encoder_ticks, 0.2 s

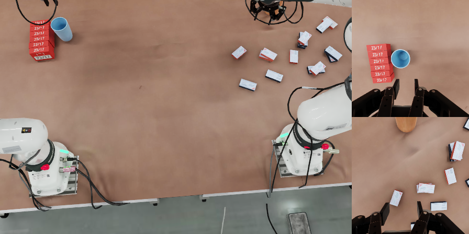R joints 3 0 9 -131 -1 129 44, 490 -418 205, -3 -3 -100, -50 -86 4, 59. L joints -3 10 -5 -107 2 117 -7, 600 466 271, -1 1 -100, -2 -100 -1, 34. Camera -277 4 1184, 34 -2 -94, -8 -100 -1
2087,2049,2146,559,2040,3517,2544,59,2015,2166,1995,830,2074,3374,1973,34

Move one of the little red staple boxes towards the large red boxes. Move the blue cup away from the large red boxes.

2100,2084,2156,522,2048,3597,2636,58,2016,2199,1998,818,2078,3424,1959,34
